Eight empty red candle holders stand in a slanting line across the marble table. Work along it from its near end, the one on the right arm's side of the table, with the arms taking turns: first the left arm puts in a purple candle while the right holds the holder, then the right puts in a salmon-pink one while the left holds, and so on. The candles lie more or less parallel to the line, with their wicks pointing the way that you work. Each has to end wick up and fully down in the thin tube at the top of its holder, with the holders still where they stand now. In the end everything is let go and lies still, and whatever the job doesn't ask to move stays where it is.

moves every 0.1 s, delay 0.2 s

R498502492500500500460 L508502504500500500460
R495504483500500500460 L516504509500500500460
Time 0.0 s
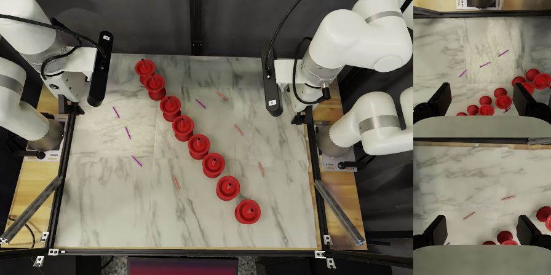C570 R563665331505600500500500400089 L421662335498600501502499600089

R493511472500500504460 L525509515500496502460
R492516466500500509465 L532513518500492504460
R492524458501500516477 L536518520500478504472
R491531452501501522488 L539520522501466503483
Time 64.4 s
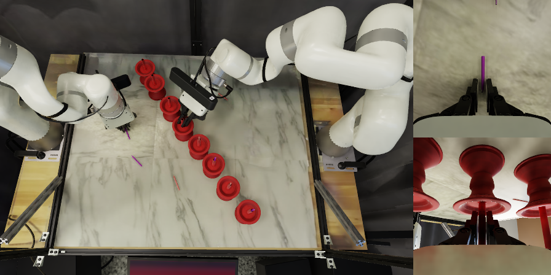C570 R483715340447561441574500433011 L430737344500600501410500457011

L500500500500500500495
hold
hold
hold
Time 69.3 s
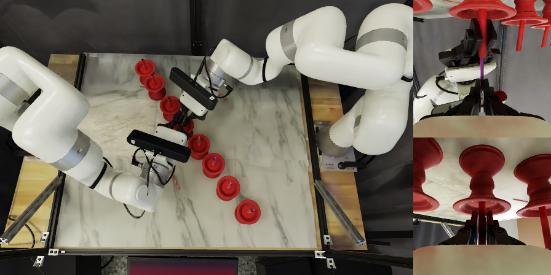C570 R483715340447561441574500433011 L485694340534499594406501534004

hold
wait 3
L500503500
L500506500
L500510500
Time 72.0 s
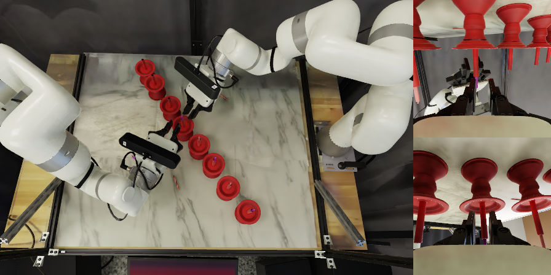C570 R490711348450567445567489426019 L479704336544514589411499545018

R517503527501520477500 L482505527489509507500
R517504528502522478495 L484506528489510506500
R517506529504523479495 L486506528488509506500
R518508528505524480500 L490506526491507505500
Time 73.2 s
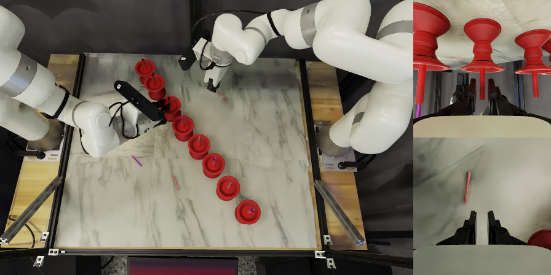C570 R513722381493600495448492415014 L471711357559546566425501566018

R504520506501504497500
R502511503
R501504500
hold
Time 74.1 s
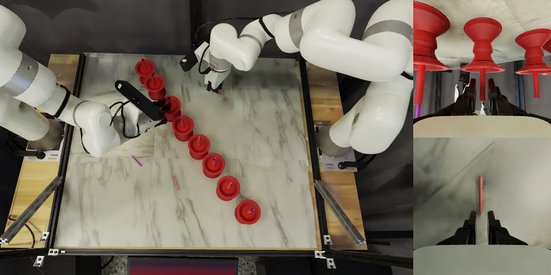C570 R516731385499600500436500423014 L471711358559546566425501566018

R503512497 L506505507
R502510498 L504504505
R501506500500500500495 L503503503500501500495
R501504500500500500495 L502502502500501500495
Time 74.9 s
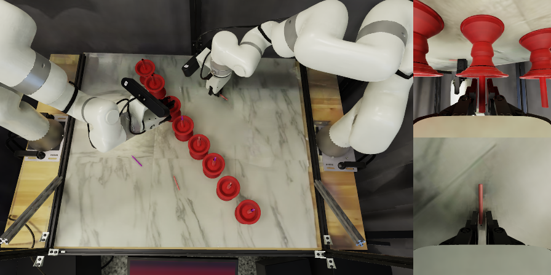C570 R518737384499600501436500423009 L474714361559547566426501567013

hold
hold
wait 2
R501501499500500500495
R501501499500500500495
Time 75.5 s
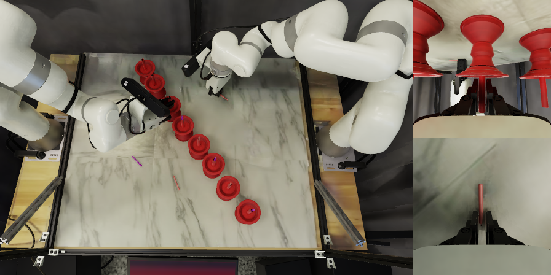C570 R518737384499600501436500423009 L474714361559547566426501567011

R501501499499500499495
hold
hold
hold
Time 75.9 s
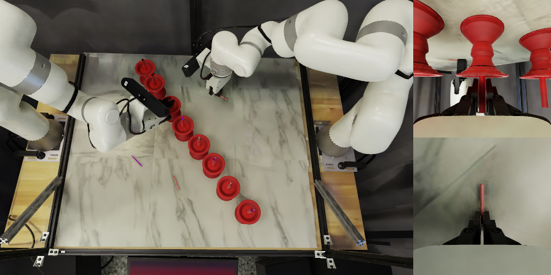C570 R518737384500600500436500423003 L474714361559547566426501567011

R501494500500500500508
R501487500
R499478501
R498473501
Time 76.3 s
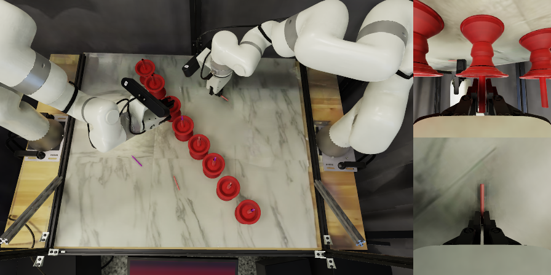C570 R518736383500600500436500423004 L474714361559547566426501567011

R497472501
R498473501
R498484501
R498494501
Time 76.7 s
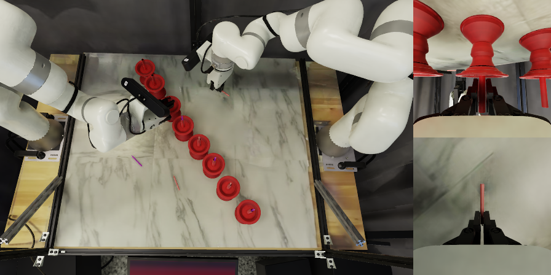C570 R518726383500600500437500423004 L474714361559547566426501567011

hold
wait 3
R495489498498496501500
R490480496495492502500
R480476495487484506500
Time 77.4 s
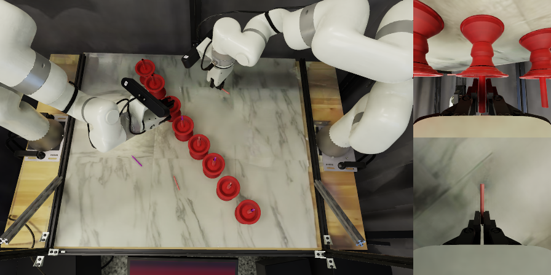C570 R518723383500600499438499422004 L474714361559547566426501567011

R475478492480476508500
R472478493479476512500
R470478493479476516500
R471479492481477519500
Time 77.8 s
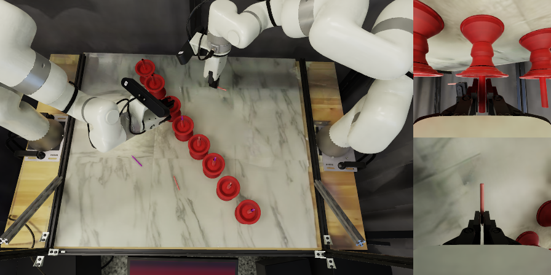C570 R511715379494597475463475410004 L474714361559547566426501567011

R471480492482478521500
R472480492482479524500
R472482492483480526500
R473484491484482528500
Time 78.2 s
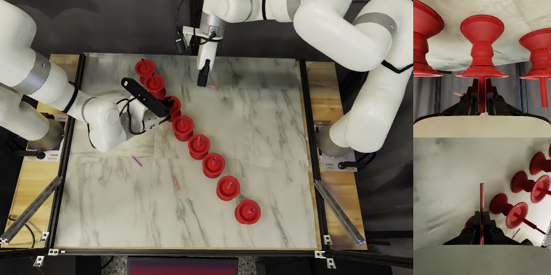C570 R499706374482581444508445417004 L474714361559547566426501567011

R474484491485484530500
R477486492486486531500
R477487492487487532500
R479490492487489533500
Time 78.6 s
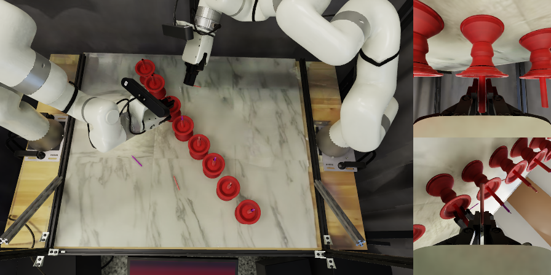C570 R489699370471557423550441437004 L474714361559547566426501567011

R481491492488491534500
R484494492490494531500
R485496493491495527500
R487497492493496522500
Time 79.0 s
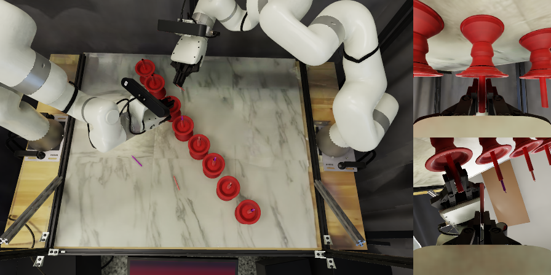C570 R479693366464521409586471459004 L474714361559547566426501567011

R487499492495497519500
R489500491498498512500
R491505490499499506500
R495502494500499503500
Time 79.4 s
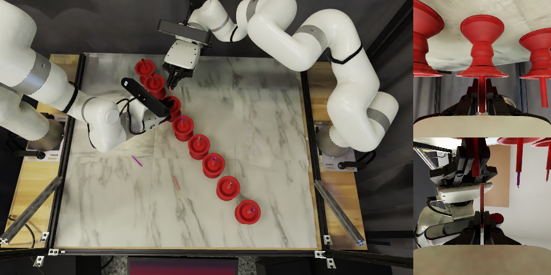C570 R474692363465501406594496465004 L474714361559547566426501567011

R499501498
hold
hold
hold
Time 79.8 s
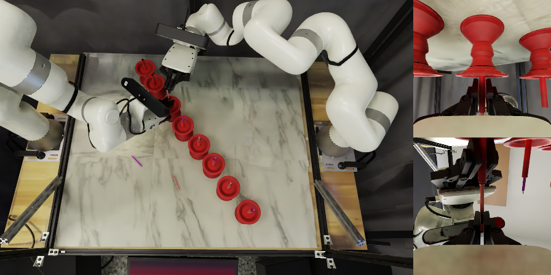C570 R472693361466500406594500466004 L474714361559547566426501567011

hold
R500501500
R500502500
hold
R500502500
R500502500
R500503500
R500502500
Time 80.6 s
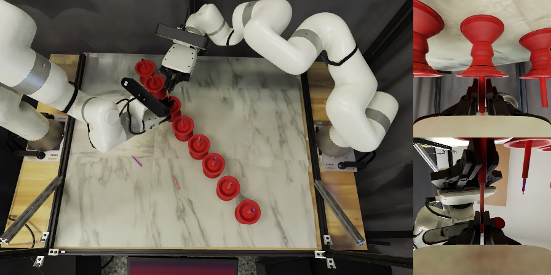C570 R472693361466500406594500466004 L474714361559547566426501567011

R500502499
R500502500
R500503500
R500503500
hold
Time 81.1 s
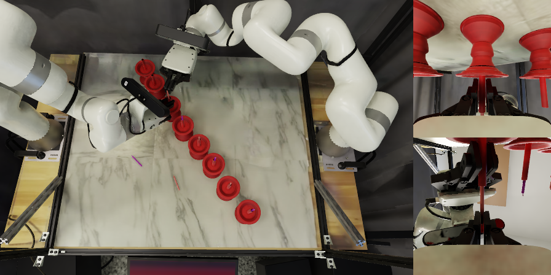C570 R472694361466500406594500466004 L474714361559547566426501567011

hold
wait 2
R500503500
R500506500
R500510500
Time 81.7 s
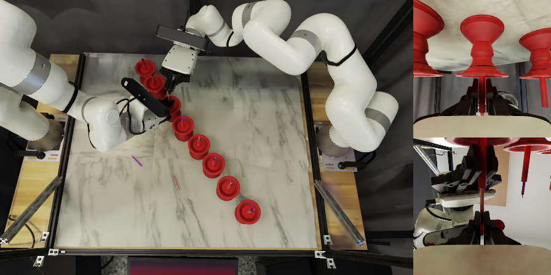C570 R472695361466500406594500466004 L474714361559547566426501567011

R500512500
R500511499
R500510499
R500507500
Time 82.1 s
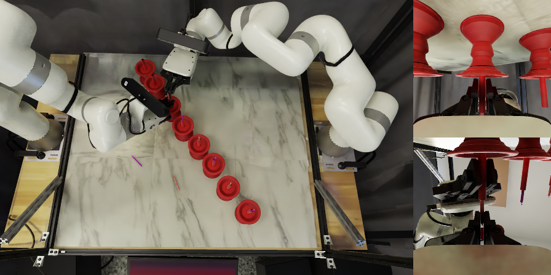C570 R472699361466500406594500466004 L474714361559547566426501567011

R500505500
R500502500500500500515
R500502500500500500515
R500502500500500500512
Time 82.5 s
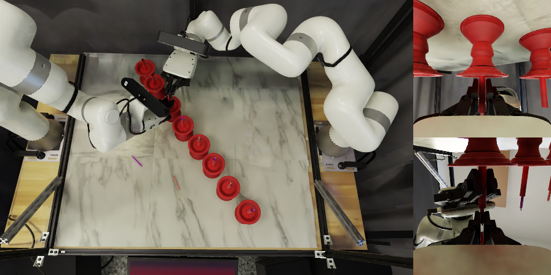C570 R472701361466500406594500466005 L474714361559547566426501567011

hold
hold
hold
hold
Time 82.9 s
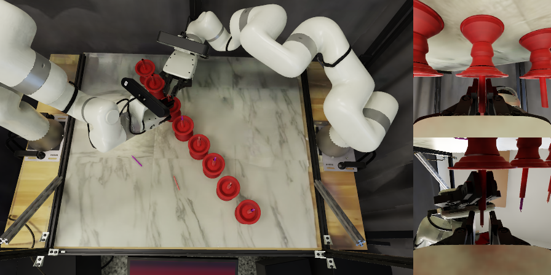C570 R472701361466500406594500466018 L474714361559547566426501567011

R503500507 L500500500500500500509
R505500515 L500499500500500500509
R504501524502506496500 L495495494500500500507
R502502527505510492500 L490492488
R498500526509514488500 L484492481495494500500
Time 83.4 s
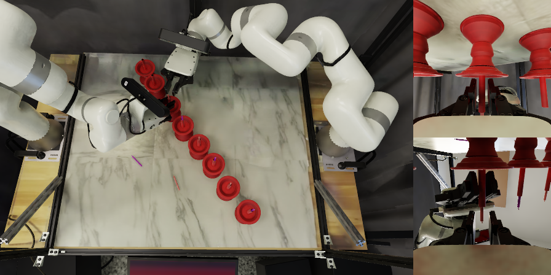C570 R474702365465501406594499465018 L474714361559547566426501567018

R494503523513518485500 L479493476490488500500
R492502521516518485500 L480495473483481498500
R490503519516517486500 L479499472477475498500
R486505517517516488500 L480501470475473498500
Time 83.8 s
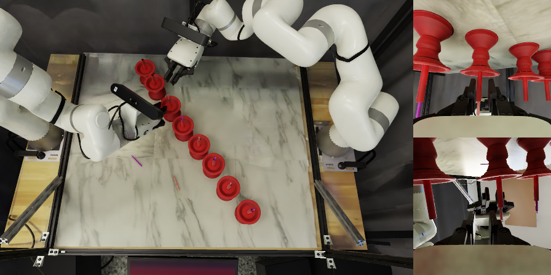C570 R471704377446524419582490443018 L466712353549555568417507555018

R485506516518516489500 L480502469475473498500
R485507511516514492500 L478505468476472498495
R487507506513511494500 L478506468475472498495
R488510501508506496500 L478509469475472499495
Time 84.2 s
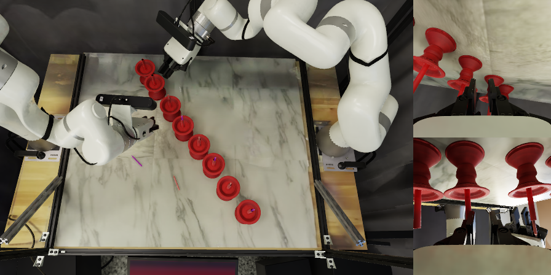C570 R465707385436552444563495422018 L455714341523578558403521510018

R487510497504502498500 L478510471475471499500
R492507498 L479513473475471499500
R498502499 L480514476476472498500
L482517480480476499500
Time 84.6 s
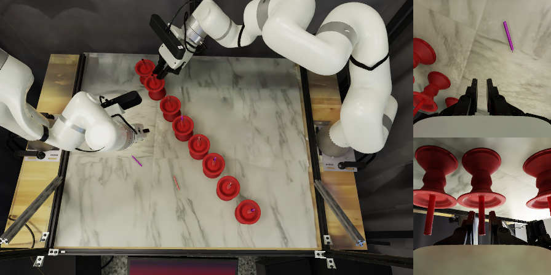C570 R460711386435561455556500417018 L445719327504595530410516460013

L483520484483480500500
L488521490490489500500
L492521496497496501500
L495513497
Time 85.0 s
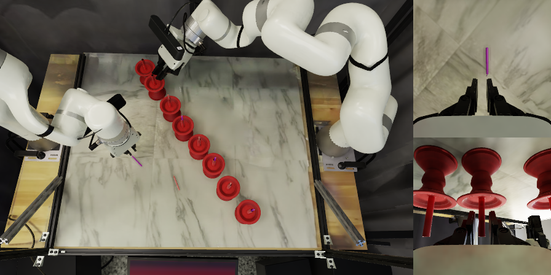C570 R460711386435561456556500417018 L439726318501600502428502431013

L497505499
hold
hold
R497502498 L502505499
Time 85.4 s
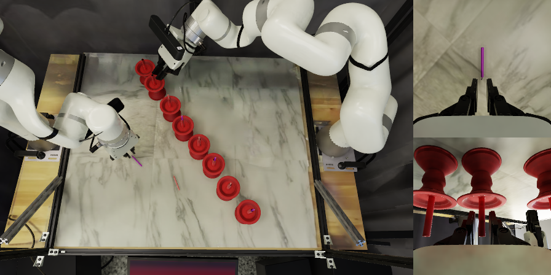C570 R460711386435561456556500417018 L437730317499600501430500429013

R494505496 L503509497
R492508494 L502512497
R492508494 L502513497
R493506495 L501512498
R495505497 L500509499
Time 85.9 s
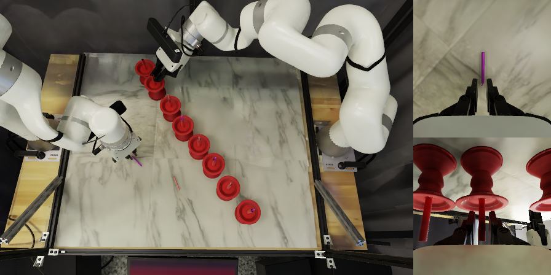C570 R458713384435561456556500417018 L439734316500600500430500429013

R497503498500500500495 L500506500
R498502498500500500495 L500503500
R498501499500500500495
R499501499500500500495
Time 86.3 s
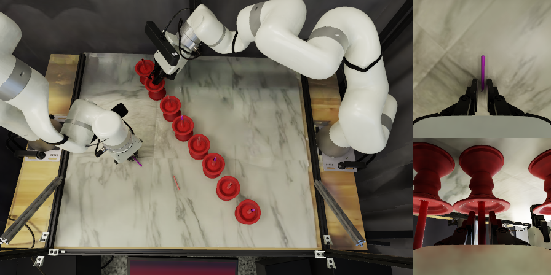C570 R456714383435561456556500417016 L439737316500600500430500429013

R500500499500500500495
R500500500
hold
hold
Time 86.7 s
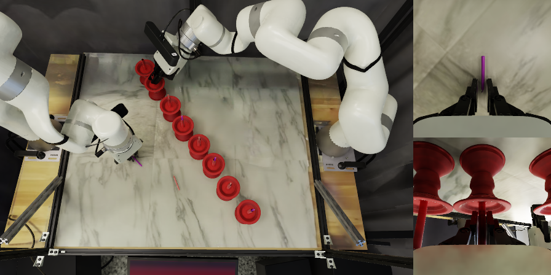C570 R456715383435561456556500417011 L439737316500600500430500429013

L500501500500500500495
L500501500500500500495
L499501500500501500495
L499500500500501500495
L499500500500500500495
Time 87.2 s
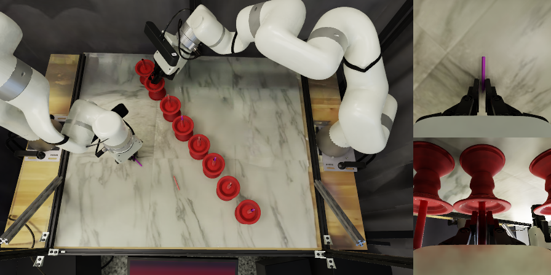C570 R456715383435561456556500417011 L439737316500600500429500429007

hold
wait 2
L500493500500500500508
L500486500
L502478499
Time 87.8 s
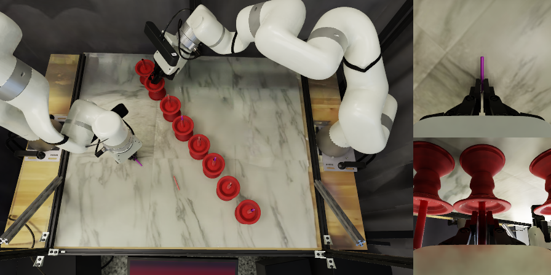C570 R456715383435561456556500417011 L439737316499600500429500429003

L503473499
L504472499
L505474500
L504484500
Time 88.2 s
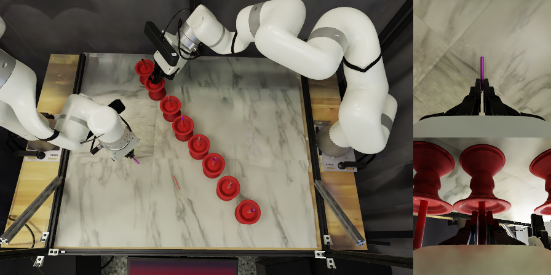C570 R456715383435561456556500417011 L438729316499600501429499429004

L503494500
L501499500
hold
hold
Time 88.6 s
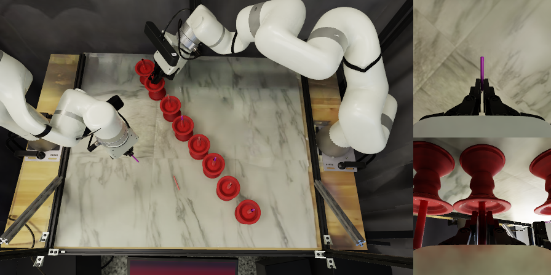C570 R456715383435561456556500417011 L439723316500600500429500429004

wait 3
L502490507503502499500
L503481513506505498500
L508477523516514498500
L509478532525522499500
L511478534527523500500
L511479535528521500500
